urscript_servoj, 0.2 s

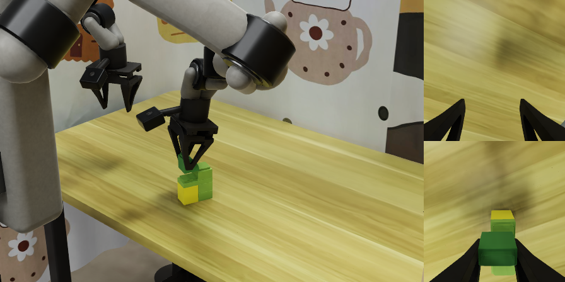R joints -42 54 -65 -118 -33 -13 -75, 318 -92 94, -15 7 -99, 43 90 0, 31. L joints -82 49 -99 -102 -24 -19 -51, 354 136 144, 0 -1 -100, -33 95 -1, 55. Camera -566 -865 685, 71 57 -42, 63 -78 0
servoj([-0.7293, 0.9488, -1.1351, -2.0540, -0.5774, -0.2243, -1.3142]) # right
rq_move(167) # right
servoj([-1.4354, 0.8491, -1.7240, -1.7787, -0.4131, -0.3287, -0.8963]) # left
rq_move(100) # left

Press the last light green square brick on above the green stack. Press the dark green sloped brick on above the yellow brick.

servoj([-0.7221, 0.9458, -1.1319, -2.0473, -0.5777, -0.2315, -1.3015]) # right
rq_move(255) # right
servoj([-1.4354, 0.8492, -1.7240, -1.7788, -0.4129, -0.3287, -0.8972]) # left
rq_move(96) # left
